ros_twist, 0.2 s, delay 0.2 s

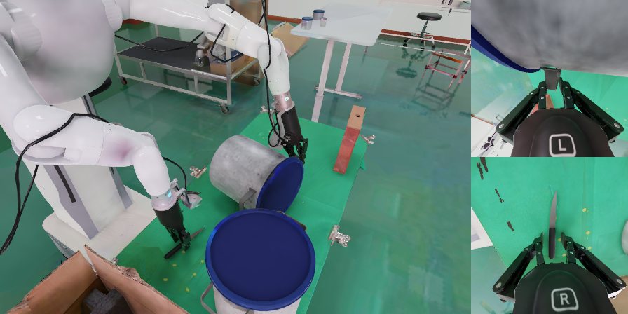R 367 -65 17, 2 11 -99, 99 -15 0, 44. L 578 390 147, 33 7 -94, -93 17 -31, 29. Camera 817 -427 841, -42 65 -64, 84 54 0

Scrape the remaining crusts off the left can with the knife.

right_twist: {linear: {x: 0.000, y: 0.000, z: 0.000}, angular: {x: 0.00, y: 0.00, z: 0.00}}
right_gripper: {position: 0.043}
left_twist: {linear: {x: 0.000, y: 0.000, z: 0.000}, angular: {x: 0.00, y: 0.00, z: 0.00}}
left_gripper: {position: 0.000}
